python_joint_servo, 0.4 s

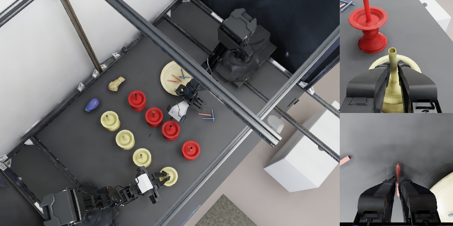R joints -2 11 38 -1 51 -6, 15 -191 13, 1 -18 -98, 100 7 0, 3. L joints -29 -2 70 -13 -46 5, -138 140 103, -30 -88 -37, -95 32 0, 9. Camera -250 230 1462, 20 -20 -96, -72 -69 0
right.servo_j([-0.035, 0.194, 0.662, -0.022, 0.895, -0.100])
right.gripper.move(0.003)
left.servo_j([-0.510, -0.036, 1.219, -0.218, -0.808, 0.088])
left.gripper.move(0.009)

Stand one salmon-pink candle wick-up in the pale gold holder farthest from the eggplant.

right.servo_j([-0.032, 0.166, 0.654, -0.020, 0.931, -0.100])
right.gripper.move(0.000)
left.gripper.move(0.000)
